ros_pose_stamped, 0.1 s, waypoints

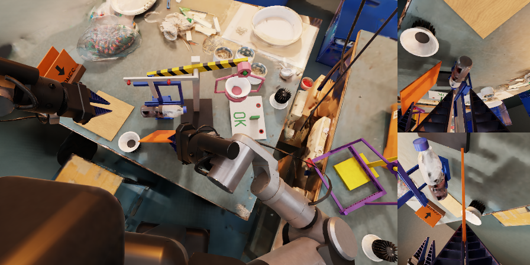R 337 -49 148, 37 60 -71, -82 -15 -56, 4. L 408 164 195, 30 -38 -88, 89 44 11, 26. Camera 146 -165 762, 35 4 -94, 11 -99 0
right_pose: {position: {x: 0.3371, y: -0.0491, z: 0.1479}, orientation: {x: -0.758, y: 0.530, z: 0.020, w: 0.380}}
right_gripper: {position: 0.0039}
left_pose: {position: {x: 0.4077, y: 0.1636, z: 0.1945}, orientation: {x: 0.523, y: 0.815, z: -0.083, w: 0.235}}
left_gripper: {position: 0.0258}

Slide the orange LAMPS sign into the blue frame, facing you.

right_pose: {position: {x: 0.3595, y: -0.0282, z: 0.1884}, orientation: {x: -0.751, y: 0.622, z: 0.028, w: 0.220}}
right_gripper: {position: 0.0000}
left_pose: {position: {x: 0.3652, y: 0.0815, z: 0.2214}, orientation: {x: 0.635, y: 0.753, z: -0.029, w: 0.170}}
left_gripper: {position: 0.0261}
